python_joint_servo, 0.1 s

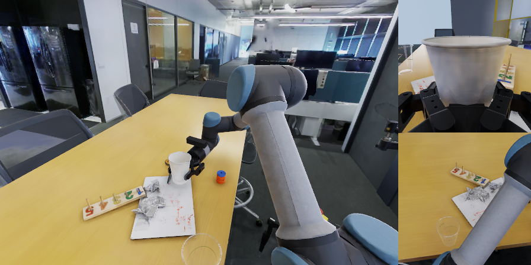R joints -211 -44 81 -48 -42 188, 569 27 82, -18 98 -12, 98 18 -1, 70. Camera 105 448 555, 59 -69 -42, -75 -66 3
arm.servo_j([-3.685, -0.765, 1.419, -0.837, -0.732, 3.284])
arm.gripper.move(0.070)

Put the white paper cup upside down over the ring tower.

arm.servo_j([-3.685, -0.773, 1.415, -0.828, -0.732, 3.284])
